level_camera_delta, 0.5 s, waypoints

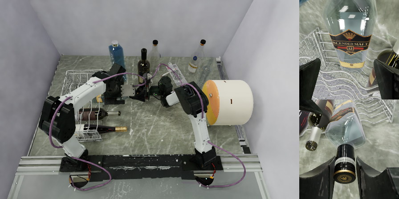R -62 854 553, -100 -2 -5, -5 17 98, 29. L -188 811 531, 1 93 37, 7 37 -93, 86. Camera 931, 3 85 52, 100 -4 0

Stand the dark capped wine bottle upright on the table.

R500498500501500500471 L500509494497500499501
